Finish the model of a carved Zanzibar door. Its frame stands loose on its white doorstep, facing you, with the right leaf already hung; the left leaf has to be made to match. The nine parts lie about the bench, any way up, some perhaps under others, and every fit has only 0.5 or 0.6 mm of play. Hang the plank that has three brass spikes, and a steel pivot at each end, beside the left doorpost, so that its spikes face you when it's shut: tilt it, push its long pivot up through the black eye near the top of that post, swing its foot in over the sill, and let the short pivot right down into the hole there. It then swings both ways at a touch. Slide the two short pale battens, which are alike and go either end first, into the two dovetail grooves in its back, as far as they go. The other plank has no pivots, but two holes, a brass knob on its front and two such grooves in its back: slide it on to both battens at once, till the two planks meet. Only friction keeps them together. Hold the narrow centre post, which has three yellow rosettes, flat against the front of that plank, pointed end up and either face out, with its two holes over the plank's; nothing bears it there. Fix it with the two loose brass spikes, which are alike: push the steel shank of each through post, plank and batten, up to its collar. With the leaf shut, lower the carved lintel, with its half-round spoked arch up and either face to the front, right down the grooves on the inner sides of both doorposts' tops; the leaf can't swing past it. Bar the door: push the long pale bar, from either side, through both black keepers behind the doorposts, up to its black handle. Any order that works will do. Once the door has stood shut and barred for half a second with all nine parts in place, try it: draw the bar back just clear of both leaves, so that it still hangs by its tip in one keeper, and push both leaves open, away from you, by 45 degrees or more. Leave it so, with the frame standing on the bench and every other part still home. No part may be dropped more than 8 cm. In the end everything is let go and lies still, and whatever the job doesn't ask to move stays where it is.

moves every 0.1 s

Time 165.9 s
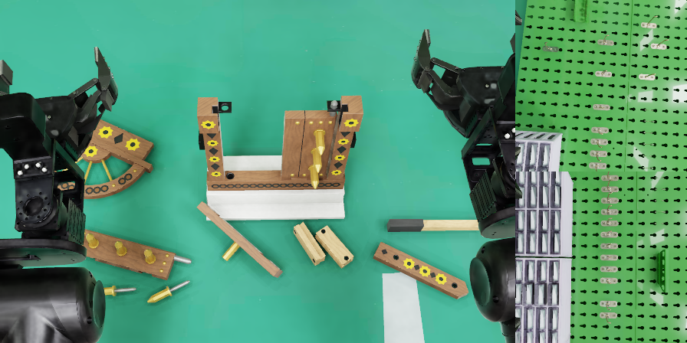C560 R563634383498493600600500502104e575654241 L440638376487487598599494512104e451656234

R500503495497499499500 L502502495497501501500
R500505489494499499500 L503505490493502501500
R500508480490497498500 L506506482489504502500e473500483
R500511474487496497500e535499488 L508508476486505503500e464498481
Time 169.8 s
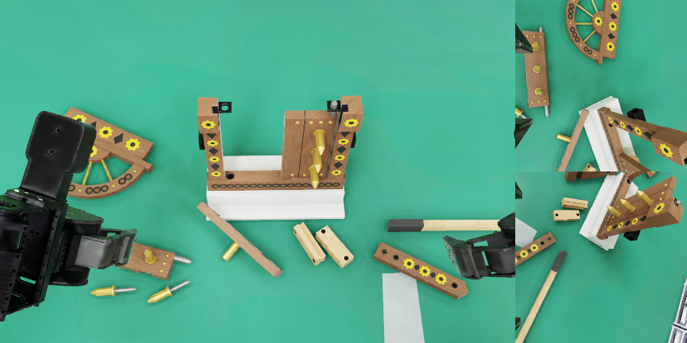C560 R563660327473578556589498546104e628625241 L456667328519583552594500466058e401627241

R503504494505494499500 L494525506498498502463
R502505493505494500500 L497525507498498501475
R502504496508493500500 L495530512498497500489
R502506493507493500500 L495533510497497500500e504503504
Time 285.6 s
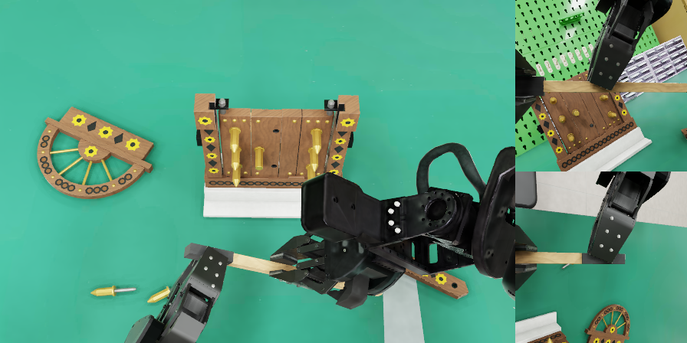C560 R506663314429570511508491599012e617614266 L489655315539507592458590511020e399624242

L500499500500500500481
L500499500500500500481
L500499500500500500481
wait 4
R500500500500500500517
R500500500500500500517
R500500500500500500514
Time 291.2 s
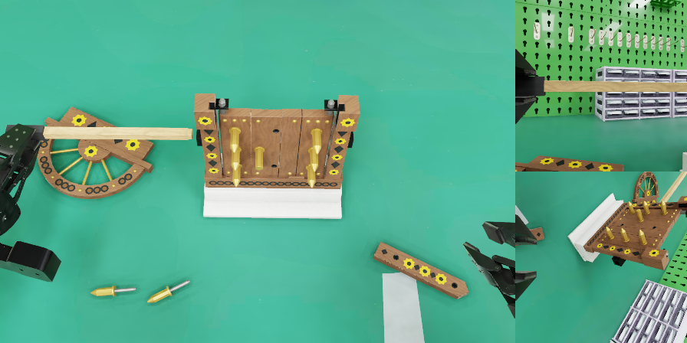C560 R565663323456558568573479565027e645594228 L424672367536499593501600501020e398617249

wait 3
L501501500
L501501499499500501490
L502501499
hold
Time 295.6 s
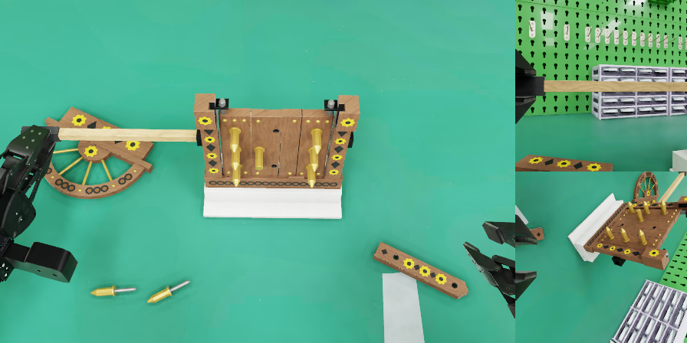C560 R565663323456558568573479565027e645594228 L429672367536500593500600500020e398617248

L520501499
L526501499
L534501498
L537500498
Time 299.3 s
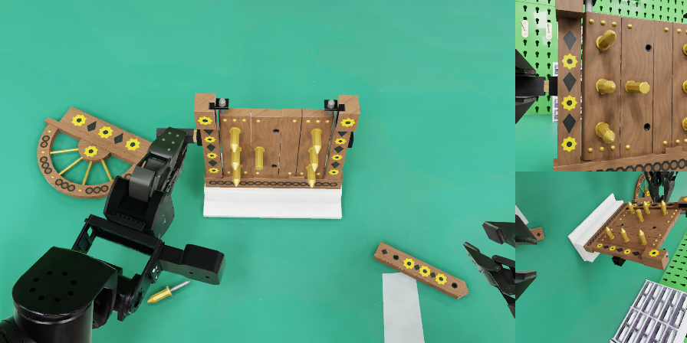C560 R565663323456558568573479565027e645594228 L474672366536500593500600500020e410628254

L505500499
L505501499
L504501499
L502500499
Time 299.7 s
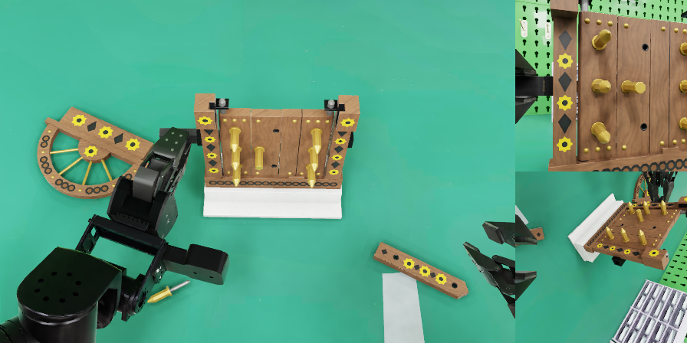C560 R565663323456558568573479565027e645594228 L475672366536500593500600500020e410629254

L502500499
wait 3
L501501500
L500501500
L500501500500500500519
L500501500500500500519
L500501500499500500516
L496498503500499500505
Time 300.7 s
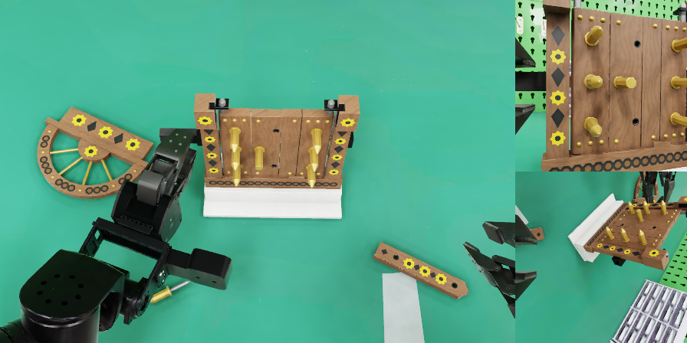C560 R565663323456558568573479565027e645594228 L477673365537501593500600499037e410629254

L494497503
L494497503
L496498503
L496499498
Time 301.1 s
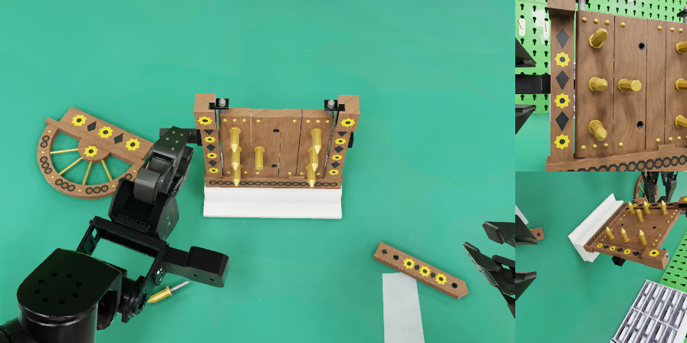C560 R565663323456558568573479565027e645594228 L476673365536501593500600499038e410628254

L495499493
L494500485
L494501480
L494502482499500499500
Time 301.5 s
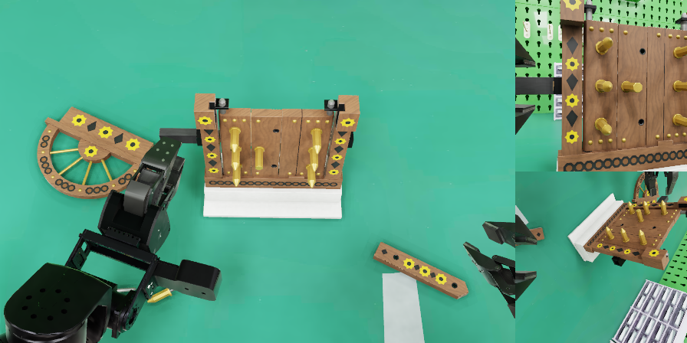C560 R565663323456558568573479565027e645594228 L473672360536501593500600499038e406627251

L495502486498500498500
L494502489494498495494
L493501490492497493494
L494501494489497491500
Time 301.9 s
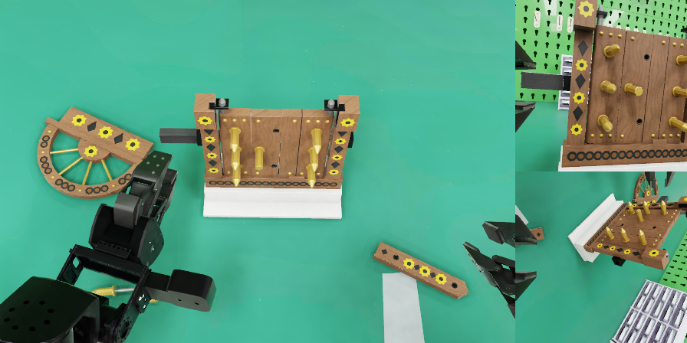C560 R565663323456558568573479565027e645594228 L470674356533507594508599490033e403626247

L494503499487496489500
L494501501488495488500
L494501501488494487500
L494502501487493487500
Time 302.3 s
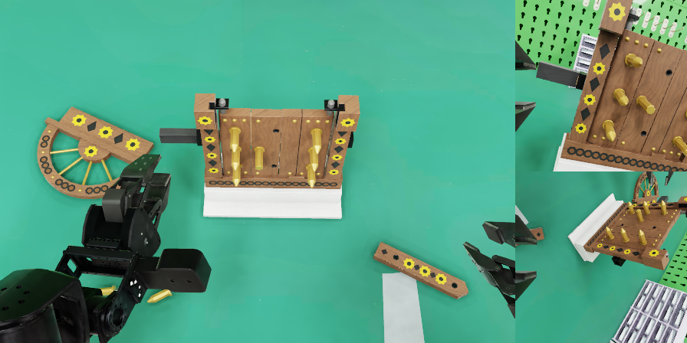C560 R565663323456558568573479565027e645594228 L467676356527520594528592473032e401625246

L495501502488493488500
L494501502488492488500
L494501501488492488500
L495501501489491488500
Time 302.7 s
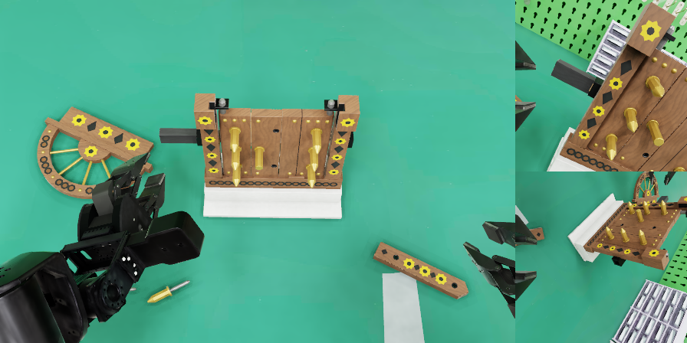C560 R565663323456558568573479565027e645594228 L464677357520533592547579462032e401625245

L495501502490491488500
L494501503490490488500
L492502503490489489500
L493502503491490489500
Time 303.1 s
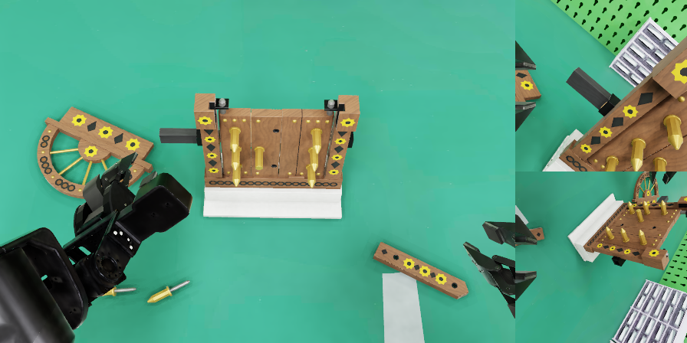C560 R565663323456558568573479565027e645594228 L461679357514543589563566459032e402626246

L494502503493491491500e506509498
L492502503494492493500e506509498
L493503501495493493500
L493503502495493494500
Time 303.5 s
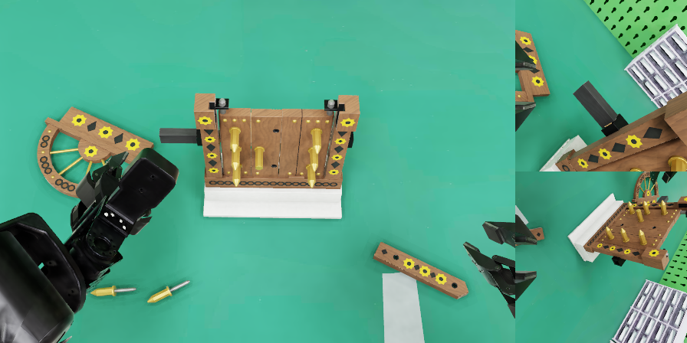C560 R565663323456558568573479565027e645594228 L458680358508550586576552462032e405629245

L493504502495493494500
L495502502496494495500
L496501501498496498500
hold
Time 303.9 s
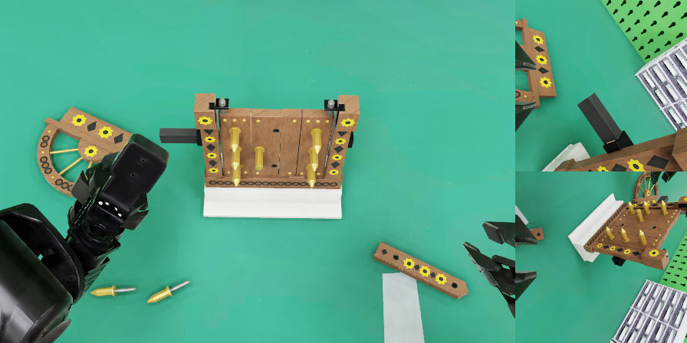C560 R565663323456558568573479565027e645594228 L456681359505554584581547465032e406630246

hold
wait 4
L495503501496495495500
L490505502492489491500
L487504505492485491500
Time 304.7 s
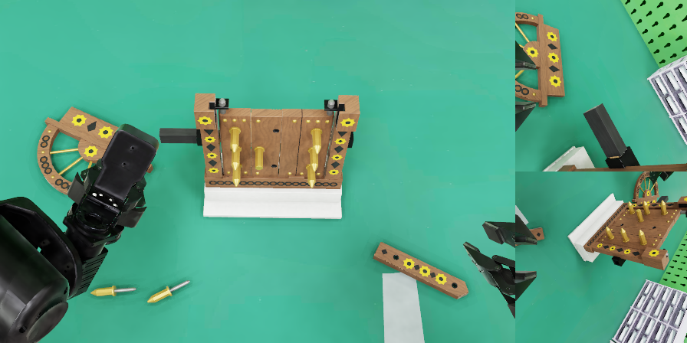C560 R565663323456558568573479565027e645594228 L454683359501560580588537471032e408632246

L488503505493485491500
L488504505493485490500
L486505505493484491500
L487505504494484491500
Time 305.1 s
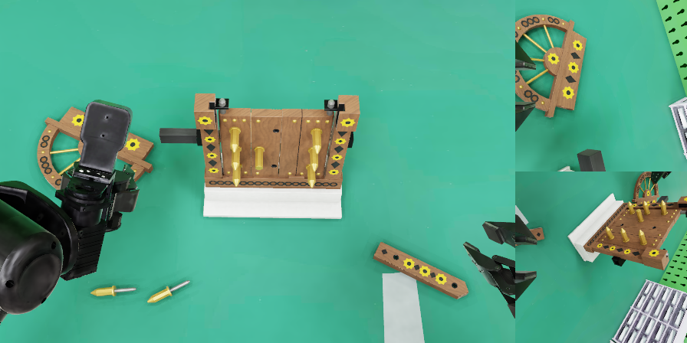C560 R565663323456558568573479565027e645594228 L449685360493568573597522489032e414636249

L488504504494484491500
L487505504494483492500
L487505505495483492500
L488504505495483493500
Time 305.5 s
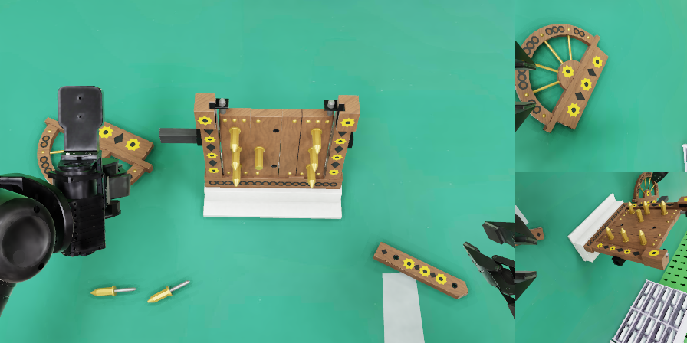C560 R565663323456558568573479565027e645594228 L444688361484575564599511511032e422640251

L487504505495482493500
L489504505496482493500
L488505505497481494500
L489505504497481494500
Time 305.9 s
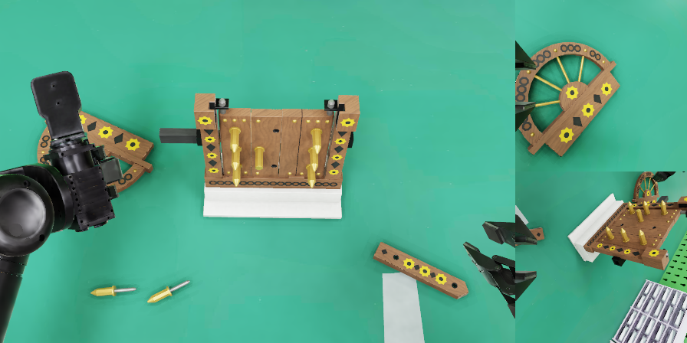C560 R565663323456558568573479565027e645594228 L439690362475581553593504537032e430642255

L489505504497482494500
L488504504497482495500
L489504504498481496500
L490504505498481496500
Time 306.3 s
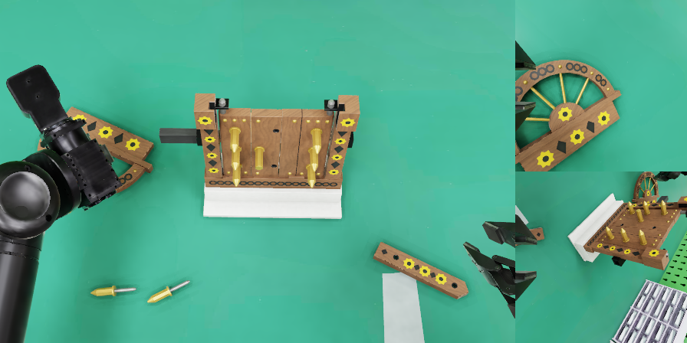C560 R565663323456558568573479565027e645594228 L434693363467585542580501560032e437642258

L489505504498481497500
L488504504499481498500
L491503504500484498500
L493502503500489498500
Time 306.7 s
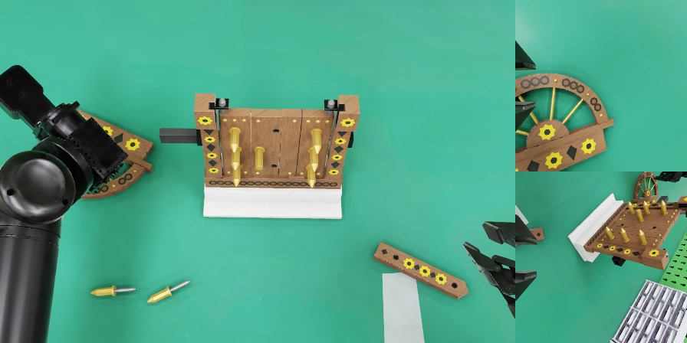C560 R565663323456558568573479565027e645594228 L430695363461586532563499578032e442641262

L493501503500490499500
L493502503500489500500e500493508
L494502503500489500500e500492509
L493501502499492501500
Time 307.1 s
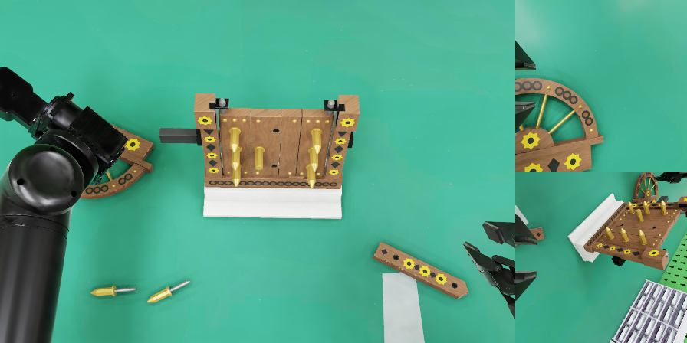C560 R565663323456558568573479565027e645594228 L427696364458587525550499586032e443639265

L495500502500493501500
L498499502500496501500
hold
L499499501
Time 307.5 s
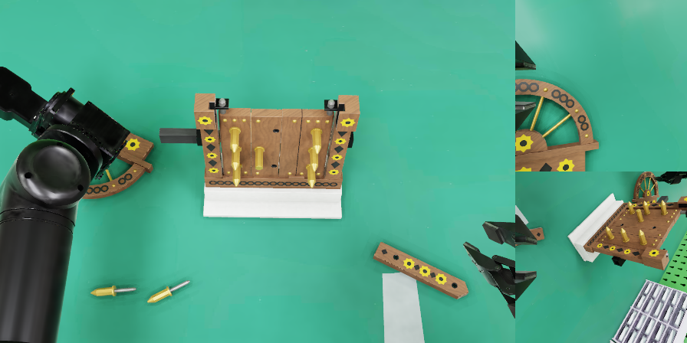C560 R565663323456558568573479565027e645594228 L426696364456587523546500589032e445638267

hold
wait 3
L499504501
L499508501
L499514501
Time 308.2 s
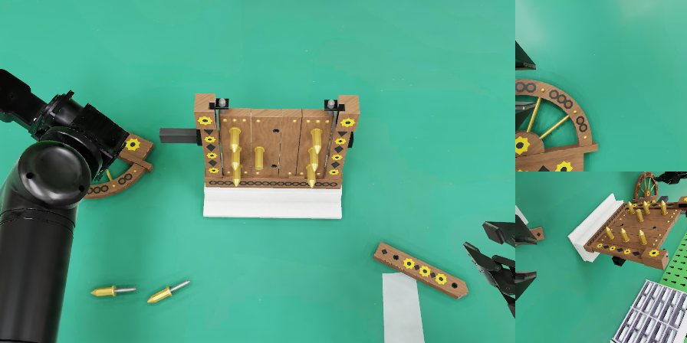C560 R565663323456558568573479565027e645594228 L426698365456587523546500589032e445638267

L500517501
L499516500
L499514500e497494505
L499509501e495494505
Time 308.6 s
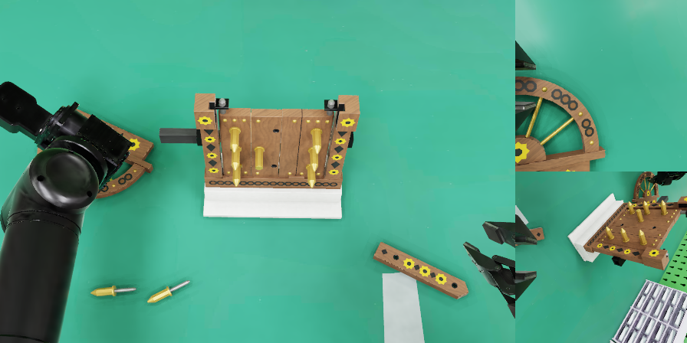C560 R565663323456558568573479565027e645594228 L426705365456587523546499589032e445636268

L498506500
L499503501499500500468
L500501500499500500468
L501499500500500500480
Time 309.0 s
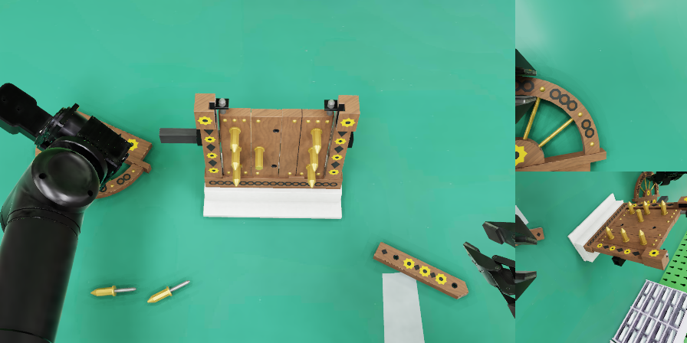C560 R565663323456558568573479565027e645594228 L425706365456587522545501589020e444635269

L501500500500500500481
L501500500500500500481
hold
L501495500
L501491500
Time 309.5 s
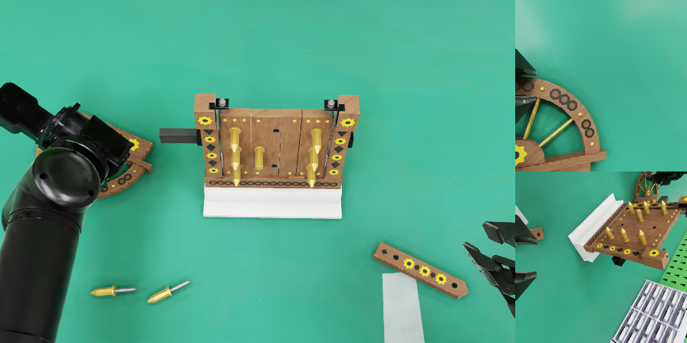C560 R565663323456558568573479565027e645594228 L426705365456587522546501589020e444636269

L500482501
L498475501
L498476502
L498480501e489499498
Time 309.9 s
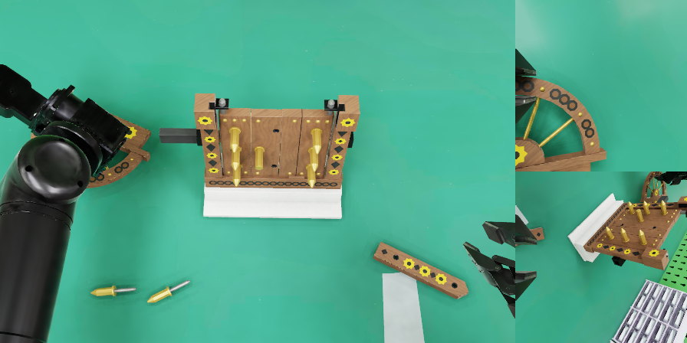C560 R565663323456558568573479565027e645594228 L426697365456587522546501589020e443636268

L498490500e491499498
L496496501
hold
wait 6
L501496499500504500490
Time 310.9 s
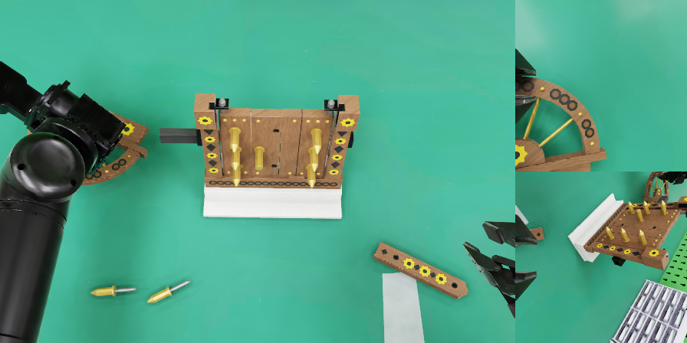C560 R565663323456558568573479565027e645594228 L425694365456587523547501589020e440636268

L502493498500507499490
L503489497500512499490
L503486495500515500490
L502483495501517500490
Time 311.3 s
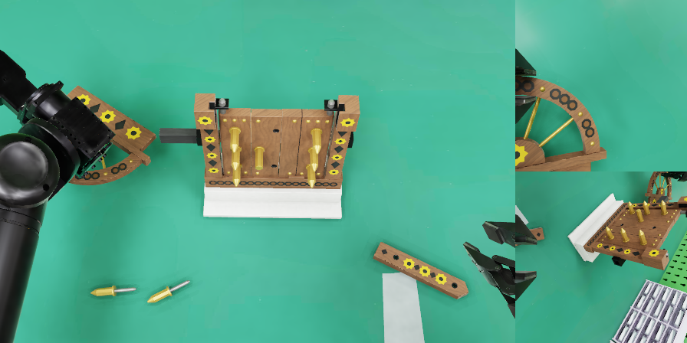C560 R565663323456558568573479565027e645594228 L427689364461587531562500578020e434637264

L504483495501518500490
L503481495501519501490
L504481495502519502490
L503481494502519502490
